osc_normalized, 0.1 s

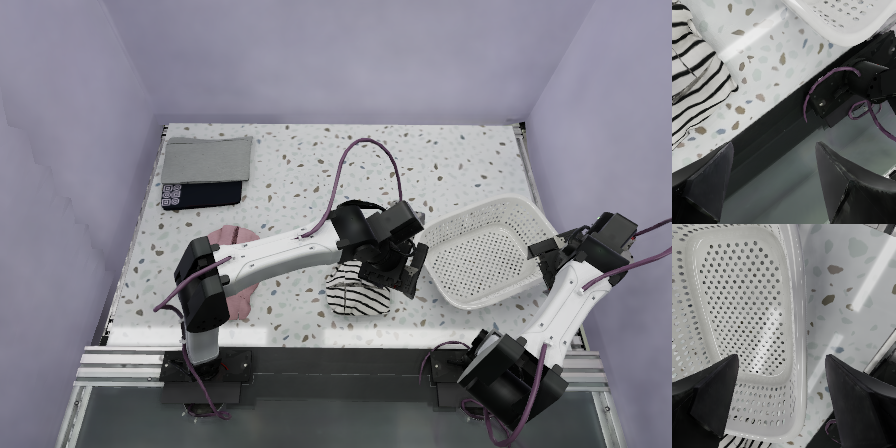R 169 -430 168, 35 -29 -89, -91 -33 -25, 72. L 133 -114 182, 8 -47 -88, -44 -81 39, 69. Camera -163 11 970, 49 0 -87, 1 -100 0

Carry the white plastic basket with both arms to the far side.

[-0.016, 0.011, -0.033, 0.000, 0.001, -0.011, -0.69, 0.050, -0.080, -0.016, -0.015, 0.036, 0.163, -0.60]
